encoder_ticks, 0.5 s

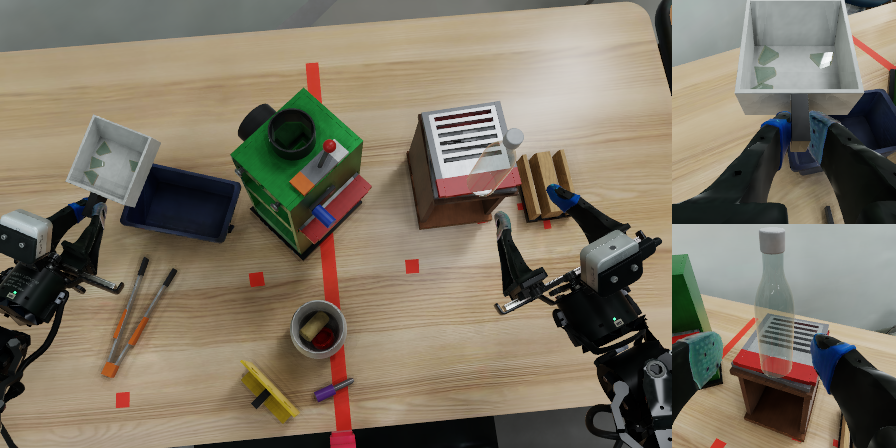R joints -26 34 8 98 28 22 13, 310 -216 231, 93 35 -8, 35 -94 1, 56. L joints -20 -50 47 50 -45 -27 -27, 383 266 137, 85 -43 -30, -46 -89 -2, 10. Camera 149 0 813, 26 -3 -96, -10 -99 0
1754,2431,2141,3161,2364,2296,2200,56,1815,1480,2585,2618,1540,1738,1744,10

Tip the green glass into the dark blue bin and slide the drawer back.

1754,2431,2141,3161,2364,2296,2200,56,1776,1477,2649,2596,1844,1980,1600,0
